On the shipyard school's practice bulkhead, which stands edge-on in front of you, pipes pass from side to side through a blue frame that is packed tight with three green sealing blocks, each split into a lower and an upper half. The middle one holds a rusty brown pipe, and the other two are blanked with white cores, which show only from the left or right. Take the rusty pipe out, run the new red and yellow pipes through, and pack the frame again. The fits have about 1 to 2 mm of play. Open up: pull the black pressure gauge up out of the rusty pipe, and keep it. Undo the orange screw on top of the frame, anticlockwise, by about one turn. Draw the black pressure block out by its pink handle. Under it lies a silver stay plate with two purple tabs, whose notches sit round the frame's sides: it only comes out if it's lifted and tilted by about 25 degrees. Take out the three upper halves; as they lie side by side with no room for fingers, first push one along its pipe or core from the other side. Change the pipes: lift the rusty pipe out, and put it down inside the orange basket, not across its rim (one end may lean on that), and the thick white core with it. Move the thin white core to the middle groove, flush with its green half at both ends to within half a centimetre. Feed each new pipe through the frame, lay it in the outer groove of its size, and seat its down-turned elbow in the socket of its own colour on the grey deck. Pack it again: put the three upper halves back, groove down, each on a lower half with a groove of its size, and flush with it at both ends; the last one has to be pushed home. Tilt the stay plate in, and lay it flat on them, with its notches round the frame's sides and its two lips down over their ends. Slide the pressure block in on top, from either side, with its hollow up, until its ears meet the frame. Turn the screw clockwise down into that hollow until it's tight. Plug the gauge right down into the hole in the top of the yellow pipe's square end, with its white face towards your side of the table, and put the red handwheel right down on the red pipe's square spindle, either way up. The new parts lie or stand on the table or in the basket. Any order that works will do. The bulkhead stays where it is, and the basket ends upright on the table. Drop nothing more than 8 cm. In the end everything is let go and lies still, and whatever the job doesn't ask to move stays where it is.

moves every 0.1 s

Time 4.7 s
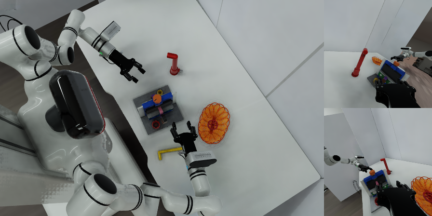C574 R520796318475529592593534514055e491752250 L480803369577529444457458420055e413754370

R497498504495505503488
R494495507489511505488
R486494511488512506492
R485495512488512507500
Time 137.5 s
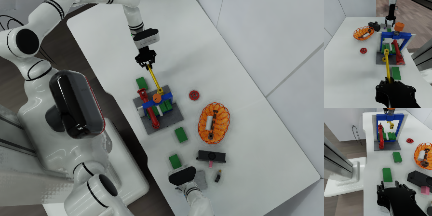C574 R519827276480587545592500539047e503723209 L488817384520586454409499459012e431714406

R496518511
R497512510
R498506504
R500502502
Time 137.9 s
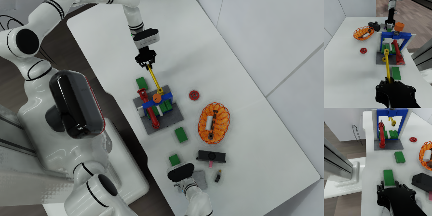C574 R518831279479587546592501540047e503727212 L488817384520586454409499459012e431714406

R501501500500500500460
R501501500500500500460
R500500500500500500466
R500500500500500500465
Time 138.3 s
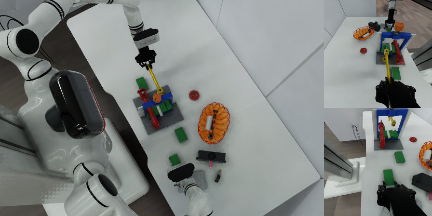C574 R518831279479587546592501540036e503727212 L488817384520586454409499459012e431714406

R500500500500500500465
R500491501 L506501487
R499481502 L513502473
R501485500 L511501476
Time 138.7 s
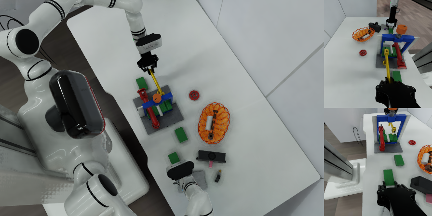C574 R518826281479586546592501540036e504725211 L491817377520586454409499458012e433714405

R497486506 L511501478
R491481517 L513502474
R494485515 L511499476
R496488514 L511500479e505506495
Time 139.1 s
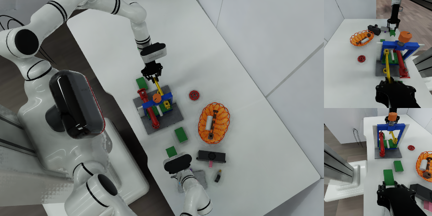C574 R514820286479586546592502539036e505722211 L495818369520587454409499458012e436715403

R490485520 L512502477e507507493
R492485520e504499503 L508502476
R493488519e504501505 L507501482
R487489524 L509501483
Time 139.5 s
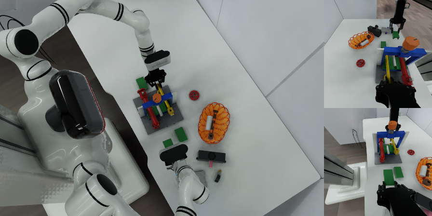C574 R511815295480587545592502538036e508721213 L499819361520587454409499458012e438716401

R488490522 L507499483
R491494523 L503500490
R487496527 L502502495
R487494526 L502502496
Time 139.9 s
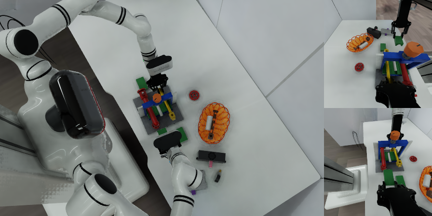C574 R506812304479587546592502539036e511722218 L500819357520586454409499458012e440717399

R489498523 L501504498
R488502523 L500505500
R486500525 L500506499
R492500515 L500504499
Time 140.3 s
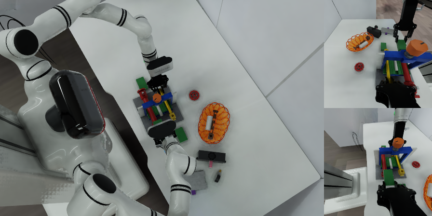C574 R502812313480587546592501539036e513725224 L501821357520587454409499458012e441718398

R494501511e499509508 L499503499
R494503510e498510509 L499503500
R493502512 L499503499
R495502510 L500502499
